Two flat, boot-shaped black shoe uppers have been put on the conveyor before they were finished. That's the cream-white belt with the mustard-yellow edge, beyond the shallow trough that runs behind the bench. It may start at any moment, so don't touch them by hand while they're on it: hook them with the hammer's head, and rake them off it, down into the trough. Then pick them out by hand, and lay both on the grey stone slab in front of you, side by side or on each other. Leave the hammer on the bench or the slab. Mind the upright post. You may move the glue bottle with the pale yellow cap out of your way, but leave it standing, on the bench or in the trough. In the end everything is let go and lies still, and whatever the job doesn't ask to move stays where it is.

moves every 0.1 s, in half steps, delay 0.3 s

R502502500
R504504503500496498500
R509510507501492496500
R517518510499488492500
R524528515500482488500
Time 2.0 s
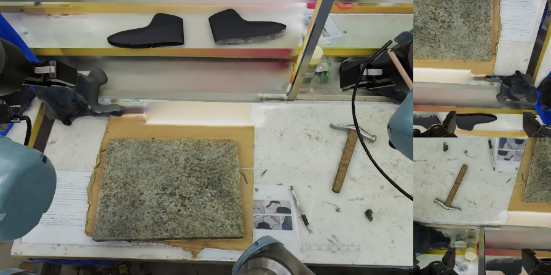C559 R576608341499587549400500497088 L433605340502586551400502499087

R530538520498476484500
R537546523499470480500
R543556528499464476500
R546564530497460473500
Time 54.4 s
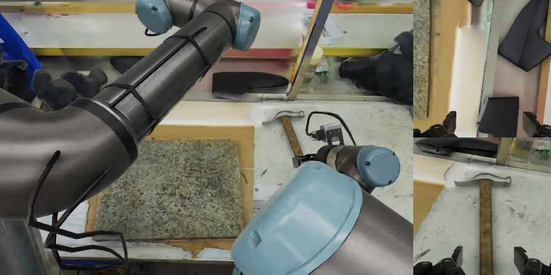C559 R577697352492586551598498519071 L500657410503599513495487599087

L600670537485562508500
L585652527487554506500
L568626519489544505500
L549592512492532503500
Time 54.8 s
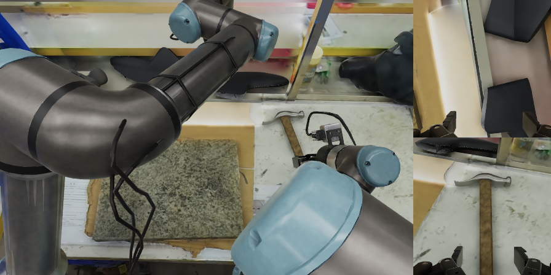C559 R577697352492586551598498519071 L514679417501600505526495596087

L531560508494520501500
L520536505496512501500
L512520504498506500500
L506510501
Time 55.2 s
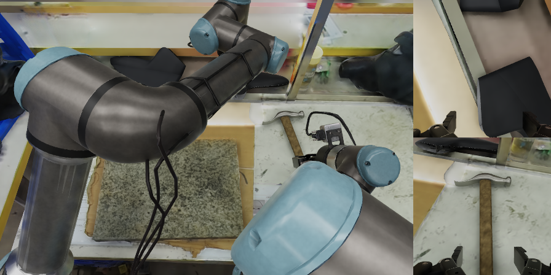C559 R577697352492586551598498519071 L522693419500600501542499591087

L504506501
L502504500
hold
hold
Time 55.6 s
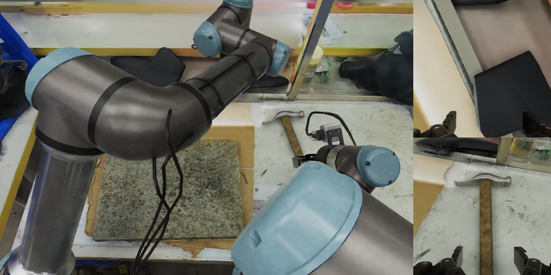C559 R577697352492586551598498519071 L523695420500600500544500590087

hold
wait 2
L500508500500496500482
L502520500500492500482
L504530501500486500482
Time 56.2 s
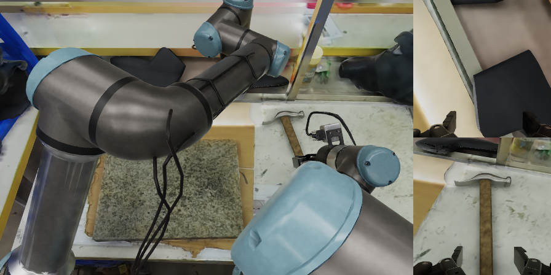C559 R577697352492586551598498519071 L523696420500600500545500589087

L504538499500484502490
L502540498500484502494
L502540498500488502500
L500534498500490500500
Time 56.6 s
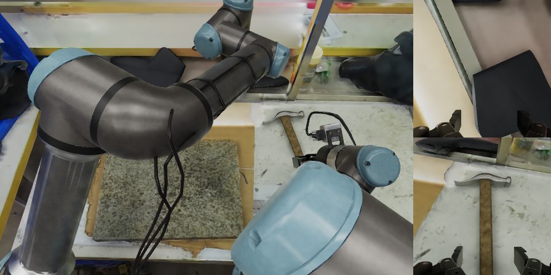C559 R577697352492586551598498519071 L523698420500600500541500591069

L500532500
L498530500
L498528498
L498522498
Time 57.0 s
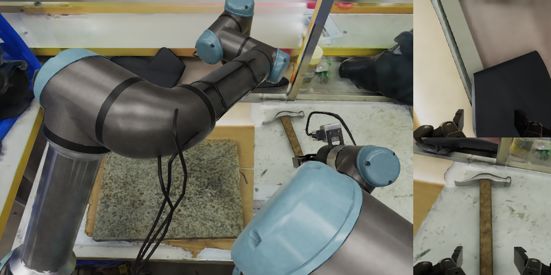C559 R577697352492586551598498519071 L524702420500600500537500593070

L496518497500500500460
L496514499500500502460
L496510499500500502460
L498508500
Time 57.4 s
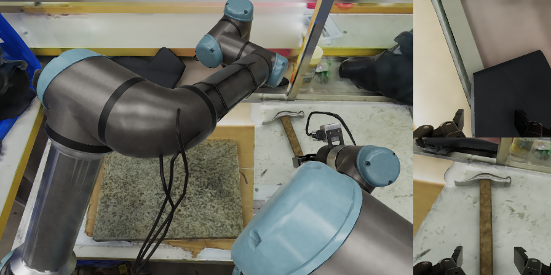C559 R577697352492586551598498519071 L524705420500600500536500593070

L498506500500500500460
L498504498498500500460
L498504498498500500470
L498502498498500500470
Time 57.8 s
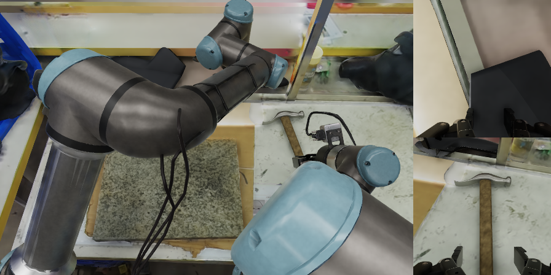C559 R577697352492586551598498519071 L524706420500600500536500593037

L496502497500500500476
L496502499500500500489
L496490499500500500490
L496476499500500500490
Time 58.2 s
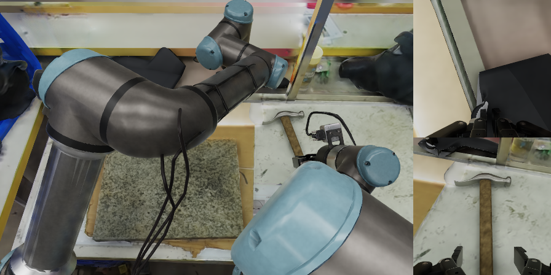C559 R577697352492586551598498519071 L524706420500600500536500593010

L498464500500500500490
L498452502
L500456502
L499466504
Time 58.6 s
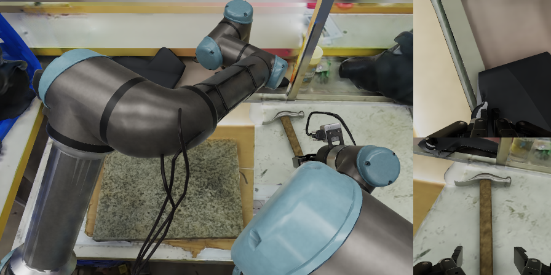C559 R577697352492586551598498519071 L524706419500600500536500593010

L500476502
L500484502
L502488502
L502490502
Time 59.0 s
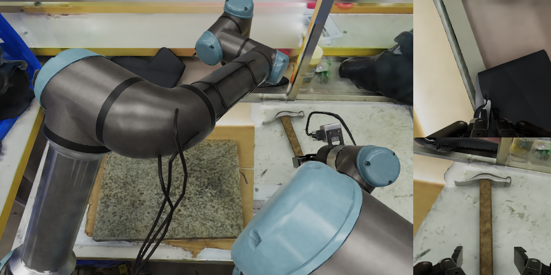C559 R577697352492586551598498519071 L524702419500600499536501593010

L502490502
L500494502
L500496502
hold
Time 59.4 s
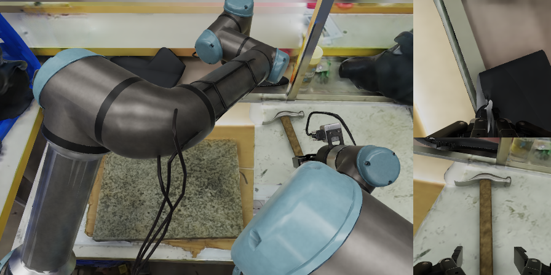C559 R577697352492586551598498519071 L524701420500600500536500593009

hold
hold
hold
hold
